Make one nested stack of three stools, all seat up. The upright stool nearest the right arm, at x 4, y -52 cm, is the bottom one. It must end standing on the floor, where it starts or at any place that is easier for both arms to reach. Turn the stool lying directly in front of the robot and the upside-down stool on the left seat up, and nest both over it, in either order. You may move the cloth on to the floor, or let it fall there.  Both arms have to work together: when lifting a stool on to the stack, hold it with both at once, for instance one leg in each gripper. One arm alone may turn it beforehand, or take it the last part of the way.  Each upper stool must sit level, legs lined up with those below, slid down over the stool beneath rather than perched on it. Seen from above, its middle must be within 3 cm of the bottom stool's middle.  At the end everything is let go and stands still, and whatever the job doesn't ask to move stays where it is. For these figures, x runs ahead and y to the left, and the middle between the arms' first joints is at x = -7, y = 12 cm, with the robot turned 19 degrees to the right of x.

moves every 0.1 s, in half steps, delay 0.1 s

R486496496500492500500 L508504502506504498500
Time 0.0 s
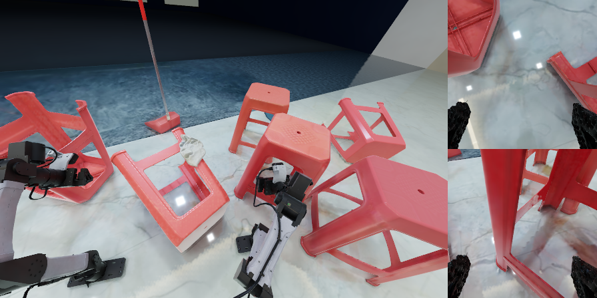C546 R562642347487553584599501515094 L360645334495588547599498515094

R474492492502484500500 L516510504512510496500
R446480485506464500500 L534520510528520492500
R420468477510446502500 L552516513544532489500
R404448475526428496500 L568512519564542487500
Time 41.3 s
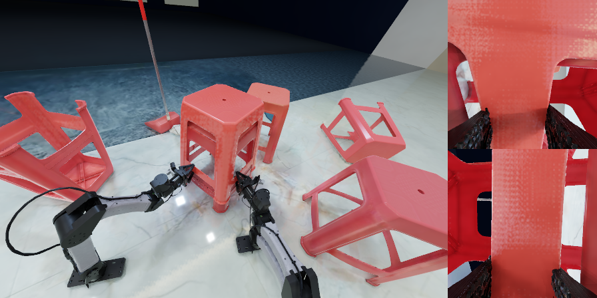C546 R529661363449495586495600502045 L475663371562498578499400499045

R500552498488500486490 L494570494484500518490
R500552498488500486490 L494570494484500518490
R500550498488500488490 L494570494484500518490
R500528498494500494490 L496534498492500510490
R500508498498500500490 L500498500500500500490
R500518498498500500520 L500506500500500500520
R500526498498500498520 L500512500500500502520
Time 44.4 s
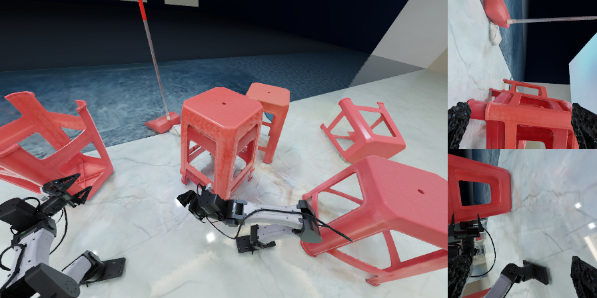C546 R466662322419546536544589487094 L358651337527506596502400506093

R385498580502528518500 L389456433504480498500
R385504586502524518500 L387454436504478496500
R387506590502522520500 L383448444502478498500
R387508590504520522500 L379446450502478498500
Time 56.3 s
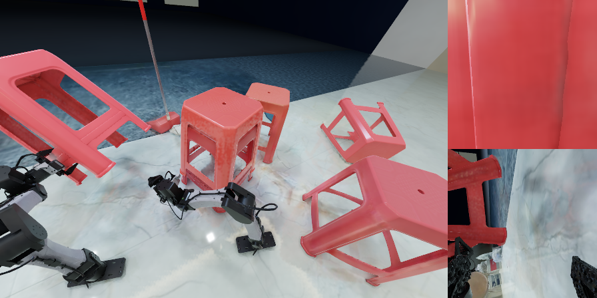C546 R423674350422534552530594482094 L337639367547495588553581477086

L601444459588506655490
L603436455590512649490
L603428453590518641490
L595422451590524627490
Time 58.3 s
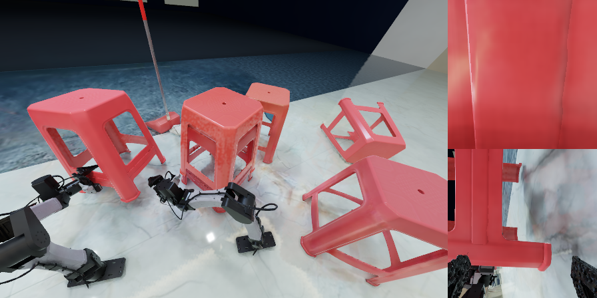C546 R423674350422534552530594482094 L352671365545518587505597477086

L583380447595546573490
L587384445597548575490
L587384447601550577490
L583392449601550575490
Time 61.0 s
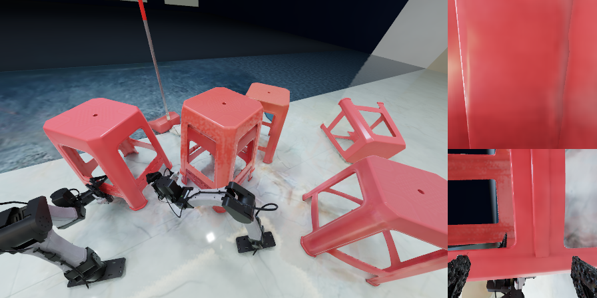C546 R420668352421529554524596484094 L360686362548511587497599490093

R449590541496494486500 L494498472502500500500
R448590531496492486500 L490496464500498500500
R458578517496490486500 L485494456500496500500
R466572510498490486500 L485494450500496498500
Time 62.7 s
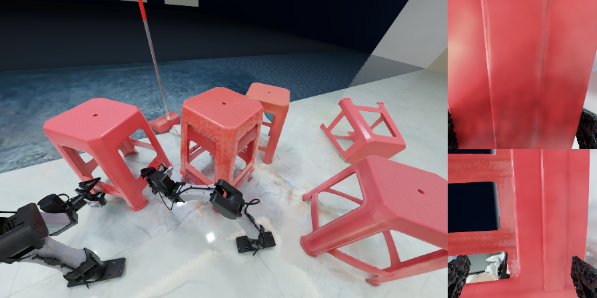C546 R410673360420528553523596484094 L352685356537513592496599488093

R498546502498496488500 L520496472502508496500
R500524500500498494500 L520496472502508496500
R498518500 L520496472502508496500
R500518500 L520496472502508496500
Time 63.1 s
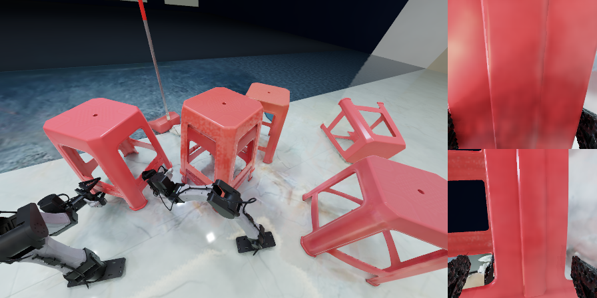C546 R410678360421532552527595483094 L352685356537513592496599488093

R500518500 L520496472502508496500
R500516500 L520496474502508496500
R500518500 L518498482500510496500
R500518500 L516498490500508496500
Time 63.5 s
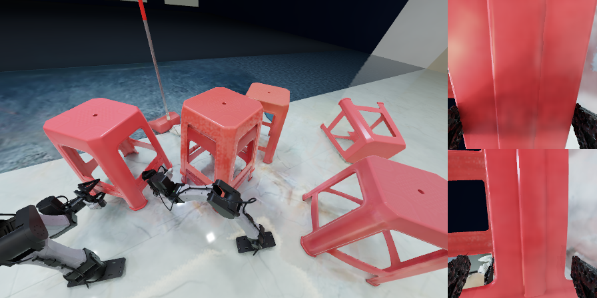C546 R410678360421532552527595483094 L352685353537512592496599488094

R500518500 L512500494500508496500
R500518500 L512500494500506496500
R500518500 L510500494500506498500
R500516500 L510500494500506498500
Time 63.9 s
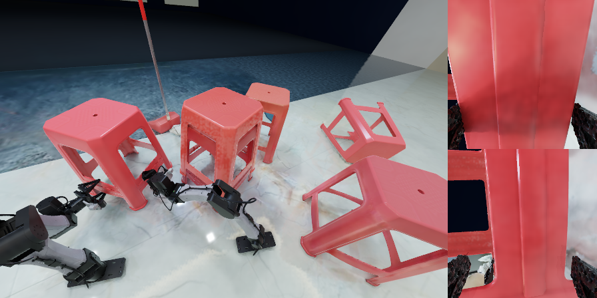C546 R410678360421532552528595483094 L353685353538512592496599489094

R500516500 L510500494500506498500
R500512500 L510500494
R500508500 L508500496
R500508500 L508500496
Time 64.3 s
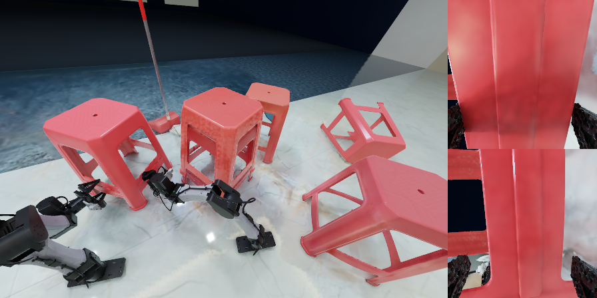C546 R410679360421533551528594484094 L353685353539512591497599489094

R500506500 L506500496
R500508500 L506500496
R500506500 L506500496
R492508506 L506500500
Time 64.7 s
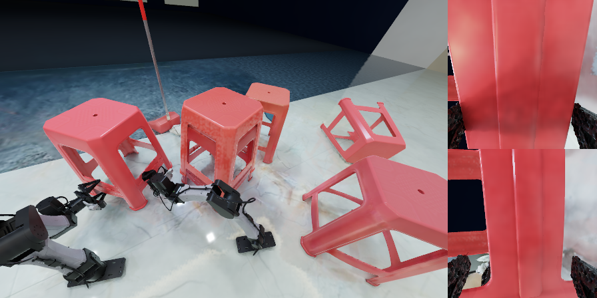C546 R410679360421533551528594484094 L353685352540512591497599489094

R486510512 L508498502500504500500
R480508514500500502500 L508496504502506500500
R480506516 L510496506502506502500
R476504516 L510496506502506502500
R470502518 L508496504502506502500
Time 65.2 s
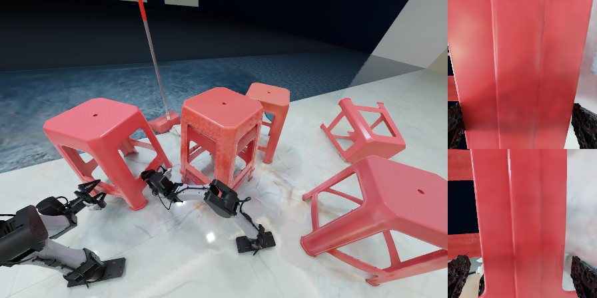C546 R407681363421532552528595484094 L353685352540512591497599489094

R480524512498500496500 L504496504
R496550506494500490500 L506496504
R506566500494500486500 L506496504
R508570498494500486500 L506496504
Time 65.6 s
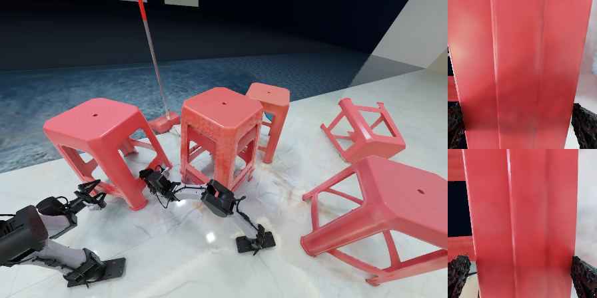C546 R404683365421532552527595484094 L353685352540511591496599489094

R506556500500500496500 L506496504
R504548500504500504500 L506496504
R500546504510500512500 L506496504
R496544506512500514500 L504496504
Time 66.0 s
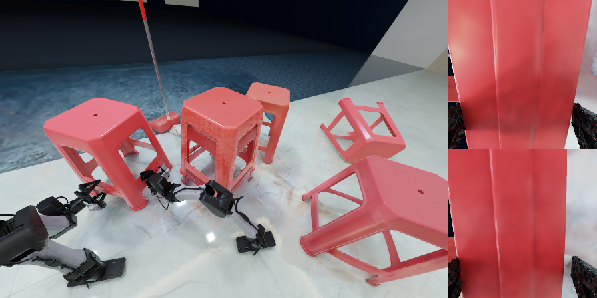C546 R403685365420529552525596485094 L354685352540511591496599489094

R494536506512500516500 L502496504
R494530506512500516500 L502496504
R498518504508500512500 L502496504
R500506504506500508500 L502496504
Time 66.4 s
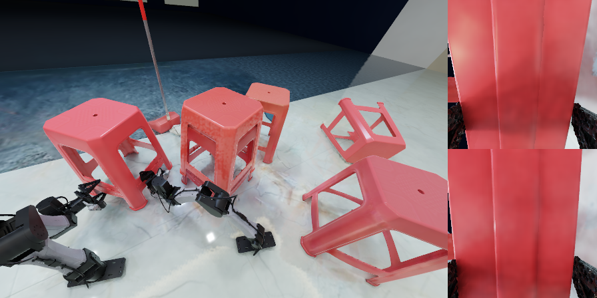C546 R401685366417515553513599493094 L354685352540511591496599489094

R504508502502500504460 L502496504502502500460
R504508502502500502460 L502496504502502500460
R506512502500500500460 L502498504500502500460
R506514502500500500460 L502498504500502500460
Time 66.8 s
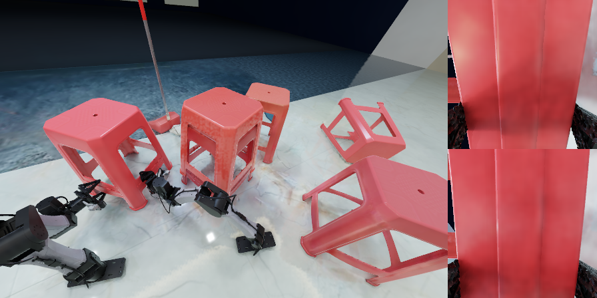C546 R401685366416512553511599494090 L354684352541511591496599490090

R504514502500500500460 L502498504500502500460
R506512502 L502498504
R506514502 L502498504
R506514502 L502498504
R506514502 L502498504
R504512502 L500498504
R504512502 L502498504
R506512502
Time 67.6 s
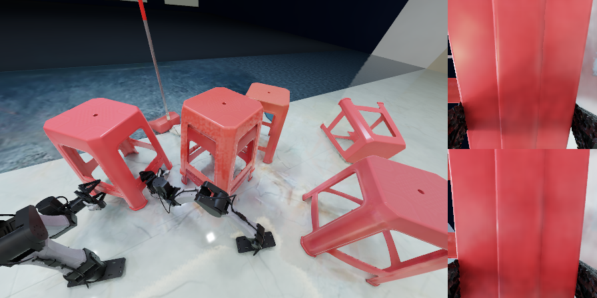C546 R401685366416512554511599494090 L354684352541511591496599490090

R504514502
R504514502
R506514502
R506512502
R500462502506500508490 L500474502506502506490
R494412500510500516490 L498448502512502514490
R496348500516500526490 L498404500518502520490
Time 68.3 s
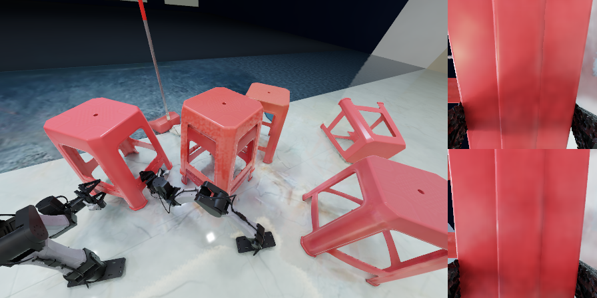C546 R401685366416512554511599494090 L354684353541511590495599490090

R500288498522500534490 L500360498526502526490
R510220494533500544490 L506310492536502534490
R522158488543502551490 L510266492547506541490
R532144484549502553490 L516248490553506543490
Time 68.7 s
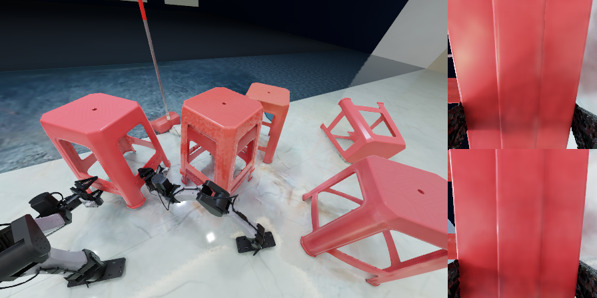C546 R400677368416510553508599493090 L353674353539514591493599488090

R540146477549502551490 L522248486553506543490
R550162473549500551490 L528264480551504541490
R556176471547500549490 L532278478549502537490
R562186471547500549490 L536284476549500537490
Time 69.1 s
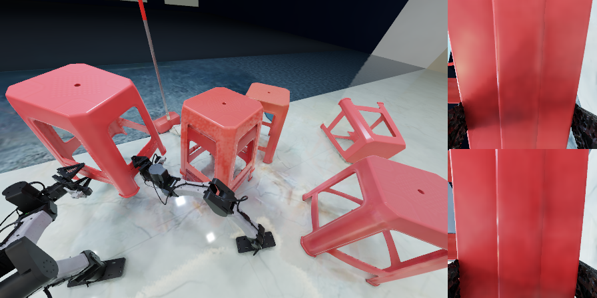C546 R400651368416496553499600506090 L354646353538506592484599501090

R570188469549500549490 L538282473551498537490
R578188467551502549490 L544278471553498537490
R585188461553502551490 L548274467555498537490
R593192459555502551490 L552272463557496537490
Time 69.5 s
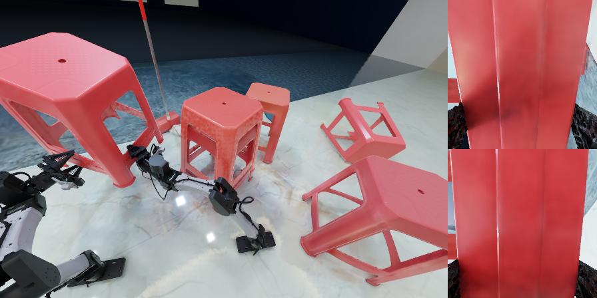C546 R402631369416484552492598516090 L356625353538499593477597511090

R599196455555504549490 L555274459556496535490
R607202453555504549490 L561276457558496533490
R615210448555506547490 L567280457558498531490
R625220446555508545490 L573286457556500527490
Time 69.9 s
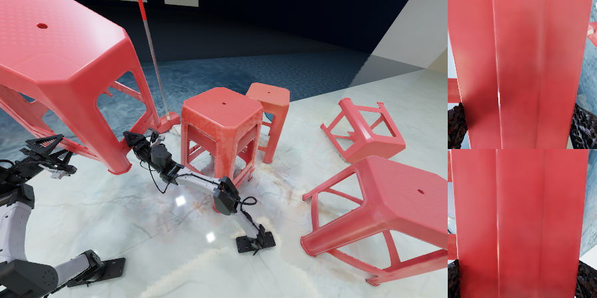C546 R406610370419469550482594529090 L361602353538490592468592524090

R633230444553510541490 L575292459554502523490
R641244442549512537490 L580304463552506519490
R645258440544514533490 L582318465548508515490
R653274436540516527490 L588334465544512509490
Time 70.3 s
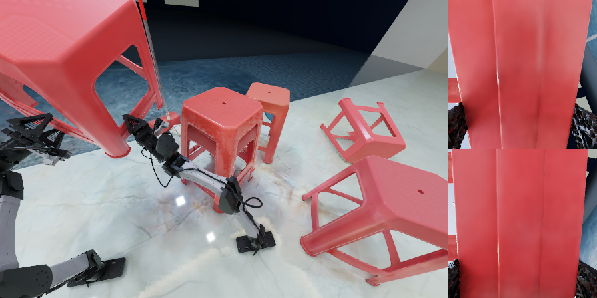C546 R416587369425453547475585545090 L371577352543478587461583540090

R659286432536518524490 L590344465542514503490
R669300424530522520490 L595358461538518499490
R675312422526524516490 L599370459534520496490
R681328420522526514490 L601384457530522492490
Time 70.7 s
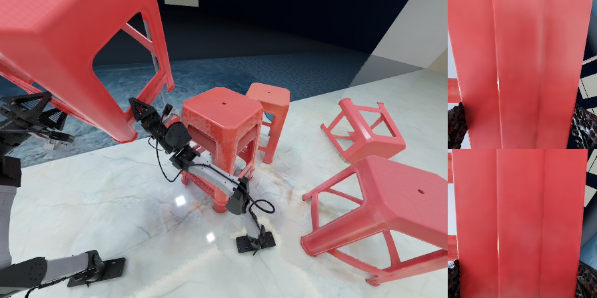C546 R431568367431446548478579558090 L385559353552469580463576553090

R685344418518528512490 L601396459528524488490
R685364416512530512490 L601412461524526486490
R683378416508530510490 L601422461520528484490
R683390412504528510490 L601432457518528484490
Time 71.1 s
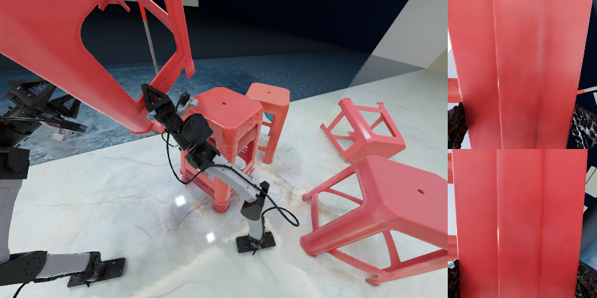C546 R450553359435446553491575565090 L402547351560461570475574563090

R683400412502528512490 L603436453516528482490
R683414412498528512490 L603444449516528482490
R683424414496526514490 L603446447514528482490
R679436416492524514490 L601450443512526482490
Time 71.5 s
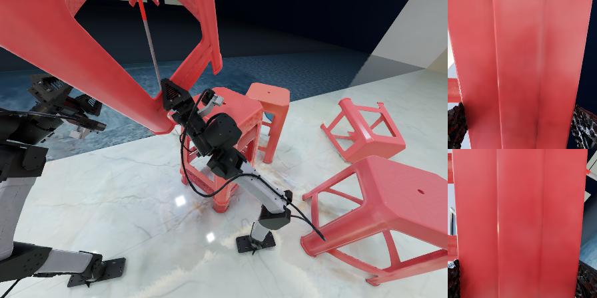C546 R470545349441451563507576565090 L421543349568457560491575565090

R677446420490520514490 L601452439512526480490
R671458424486518512490 L599458439510524478490
R667470430484516512490 L597460439508522476490
R655482446480512512490 L587466447506520476490
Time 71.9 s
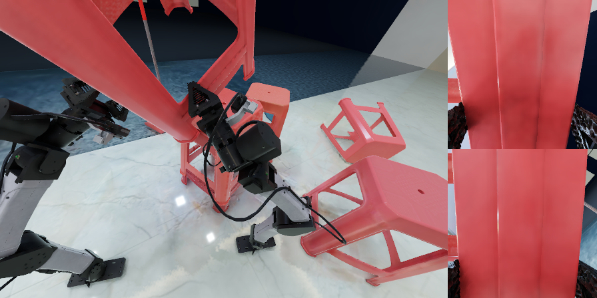C546 R489542338448458574520579559090 L441543344573456552504579561090

R641492460480508512490 L575470455506516476490
R612496481482502514490 L548468467508512476490
R590496493486498514490 L524464474512506476490
R562488497492496516490 L498454476518502478490
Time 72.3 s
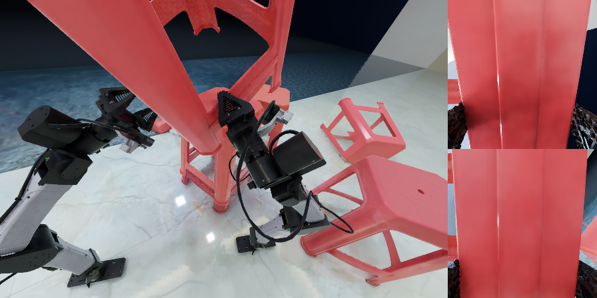C546 R505544332453468582527583549090 L458548342576459550512585552090

R548482495496492518490 L482446472522500478490
R542478493498492518490 L476440468524500478490
R540476493500492518490 L474440468526500478490
R540474493500492518490 L472438468526500478490
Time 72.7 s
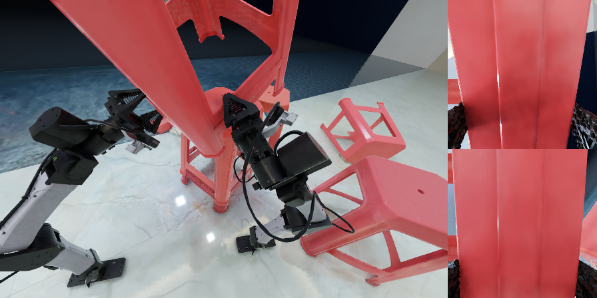C546 R507545332453470583528584546090 L460550343577460550513586549090

R538474493500492518490 L472438466526498478490
R538474491502492518490 L472436466526498478490
R538472491502492518490 L472436466528498478490
R538472491502492518490 L472436466528498478490
